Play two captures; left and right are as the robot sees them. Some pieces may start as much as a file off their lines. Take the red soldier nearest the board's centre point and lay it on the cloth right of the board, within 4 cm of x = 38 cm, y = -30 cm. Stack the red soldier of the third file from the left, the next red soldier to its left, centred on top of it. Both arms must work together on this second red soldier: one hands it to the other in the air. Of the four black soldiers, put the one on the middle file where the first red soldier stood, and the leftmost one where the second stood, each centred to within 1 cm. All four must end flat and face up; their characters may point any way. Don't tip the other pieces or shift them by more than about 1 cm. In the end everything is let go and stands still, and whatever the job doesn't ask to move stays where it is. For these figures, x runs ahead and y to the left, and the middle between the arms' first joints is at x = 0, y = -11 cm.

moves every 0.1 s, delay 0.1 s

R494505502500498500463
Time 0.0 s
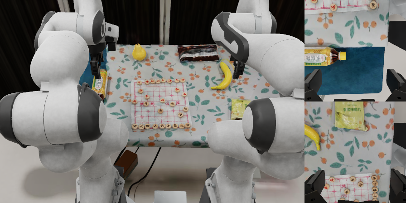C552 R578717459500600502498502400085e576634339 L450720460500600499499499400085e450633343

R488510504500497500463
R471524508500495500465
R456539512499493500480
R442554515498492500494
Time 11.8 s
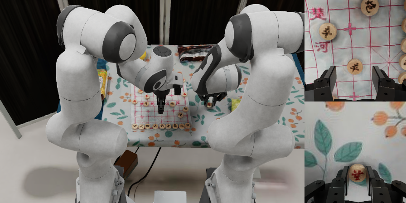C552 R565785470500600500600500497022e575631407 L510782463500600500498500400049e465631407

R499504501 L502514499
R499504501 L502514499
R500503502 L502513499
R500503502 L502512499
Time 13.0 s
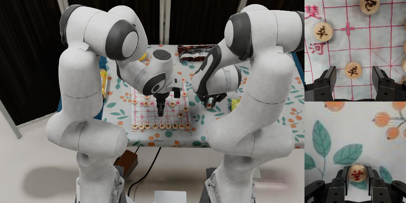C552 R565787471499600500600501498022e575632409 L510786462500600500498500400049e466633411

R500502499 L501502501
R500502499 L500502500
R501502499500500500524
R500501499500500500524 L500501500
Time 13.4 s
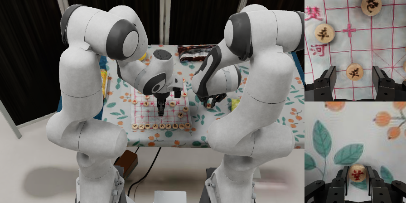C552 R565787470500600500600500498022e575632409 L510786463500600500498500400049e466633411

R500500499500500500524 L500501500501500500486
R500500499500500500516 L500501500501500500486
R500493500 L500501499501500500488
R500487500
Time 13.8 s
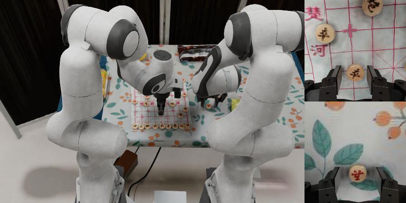C552 R565788470500600500600500498046e575632409 L510787463500600501498501400035e466634412

R502471498 L499500499500500500466
R504456497 L499500499500500500466
R507448493 L499500499500500500468
R510444491 L498500499500500500478
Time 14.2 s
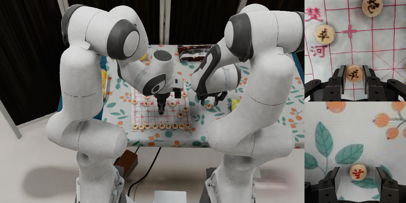C552 R565784471500600500600500497046e575631406 L510787463500600501498501400022e467634412

R510454488 L498494499500500500478
R509465485 L499487499500500500478
R506479484 L500476509
R504488484 L502464520
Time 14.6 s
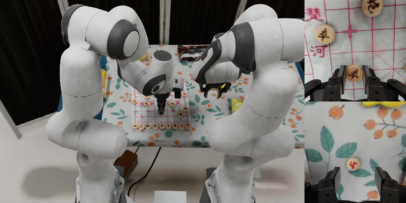C552 R567772472501600501600499497046e573627393 L510787463500600501498501400023e466634412

R503493486 L504467534
R502494487 L505474544
R502494488 L504492536
R502493489 L502509525
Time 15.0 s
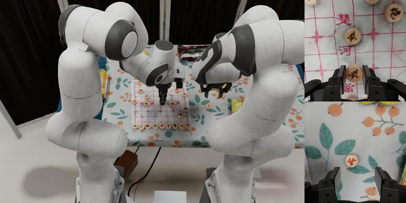C552 R568772471501600501600499497046e573626391 L512780473500600503500503400023e465633411

R502493490 L501518512497502500490
R501493493 L500521505497502501490
R500494496 L501515504498502500490
R499497498 L502507504
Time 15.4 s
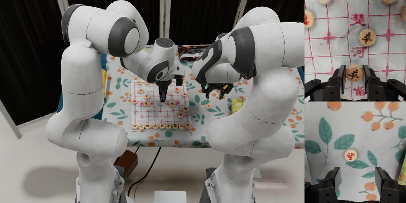C552 R568771469500600500600500497046e573626389 L512782477500600502500502400023e466635415

L502500504
R499502501 L502497503
R500503502 L501496503
R500503502 L501496502
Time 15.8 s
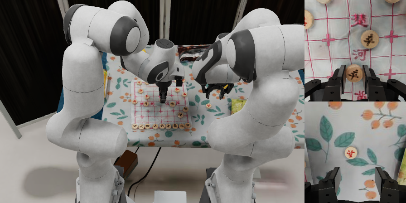C552 R568769468500600500600500498046e572626386 L512785477500600501500501400023e467637418

R500503502 L500497501
R500503502 L499498499
R500503502 L499498499
R500503502 L499498498
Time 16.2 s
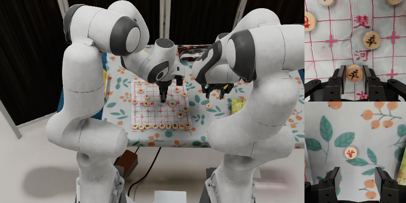C552 R568769468500600500600500498046e572626386 L513785478501600501499501400023e467637418

R500503502 L499498498
R499503502 L499498498
R499502502 L499498498
R499502503 L499498498
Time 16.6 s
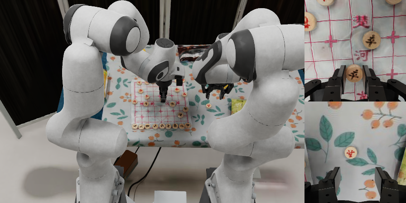C552 R568770467500600500600500498046e572626386 L513785478501600501498501400023e467637418

R500501503 L499498498
R500500504 L499498498
R500500504 L499498498
R500499503 L499499499
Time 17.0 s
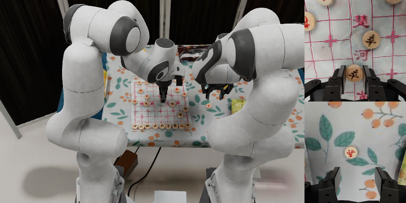C552 R568770468500600500600500498046e572626387 L513784478500600501498501400023e467637417

hold
hold
hold
hold
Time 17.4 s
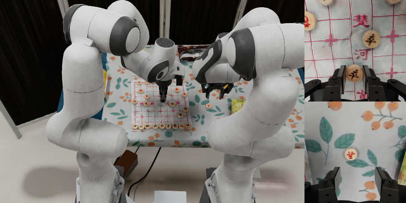C552 R568770468500600500600500498046e572626387 L512784478500600501498501400023e466636417

hold
L500502499
L501504500
L501504501
L501505501
L501505501
L501505501
L501505501
L501506502
L502506502
L502506502
L502506502
L502507502
L502507503
L501507503
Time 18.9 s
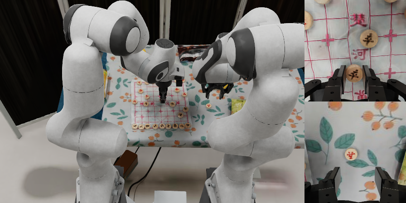C552 R568770468500600500600500498046e572626387 L512785477500600500498500400023e467637417

L501506503
L501505503
L500504504
L500504504
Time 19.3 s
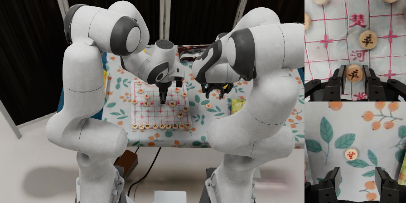C552 R568770468500600500600500498046e572626387 L512786477500600500498500400023e467637418

L500504503500500501524
L501503502500500501524
L502502502500500501524
L503500502500500500515
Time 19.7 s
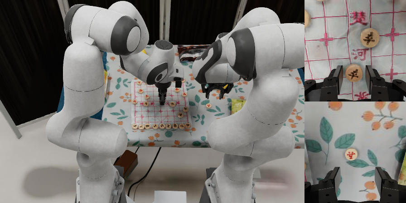C552 R568770468500600500600500498046e572626387 L512787477500600500498500400038e467637419

L503499502
L502499501
hold
hold
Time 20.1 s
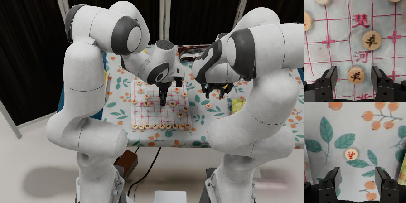C552 R568770468500600500600500498046e572626387 L513787478500600501498501400046e467638419

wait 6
L500494499
L500487499
L497469500500500496506
L494452499500500491506
R492500502 L478447499499501484505
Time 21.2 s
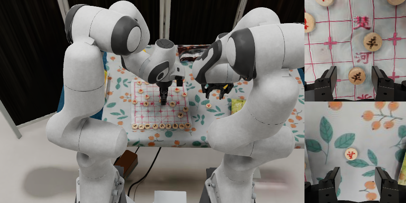C552 R568770468500600500600500498046e572626387 L514785479502600500499500400050e466637418

R492500502 L467453498501502485500
R485501503 L450462495502502484500
R487501503 L452473492502502486500
R468502508 L450479491501502482500
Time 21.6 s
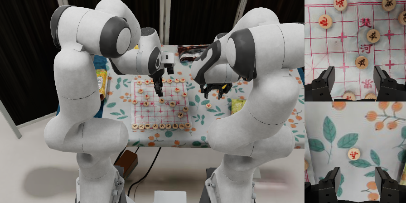C552 R566770468500600500600500499046e572626387 L508773481521598499500499400052e460632409

R471502508 L458483492502502483500
R453504512 L451483494502502476500
R463504512 L460485495502502480500
R448507517499500500500 L449483496502502472500
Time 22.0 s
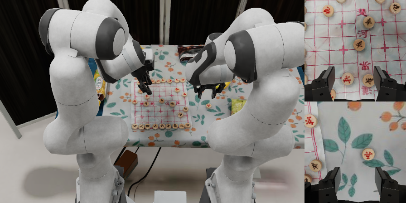C552 R558769469500600501600500499046e571626388 L496770480541591498499498400052e456629404

R436510521 L441480498502501465500
R422512524 L438478500503501457500
R412514526497499500500 L437478506503499453500
R409515527497499500500 L448484510504498455500
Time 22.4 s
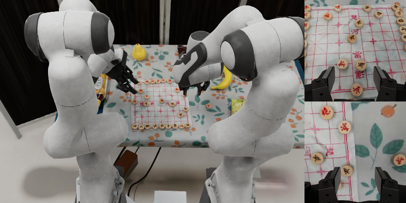C552 R540769472500600503600500500046e568627392 L480764478569572495496496400052e447630405

R411515527496499500500 L460492513503499457500
R415516527496500500500 L476500513503500463500
R418516527496500499500 L487503513502501468500
R427520526497500499500 L495504511503501479500
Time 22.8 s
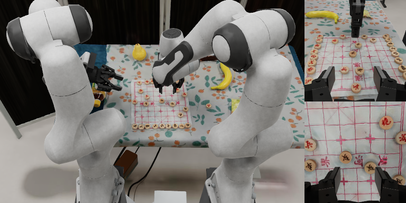C552 R517770476498600503600502502046e564630403 L467759478591541497498498400052e433635415

R435523524497500498500 L499502509504501488500
R455530520 L500498507504500494500
R473536517498501498500 L500493504505500497500
R489534514499502498500 L499491503505499498500
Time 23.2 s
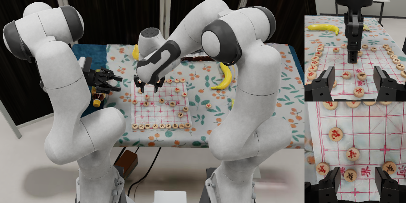C552 R496775480498600501600502504046e558637415 L465762480597525496496497400052e425644424

R497529513 L499492502505499499500
R499519512 L499493501504499499500
R498511511 L499494501
R496506510 L500495501
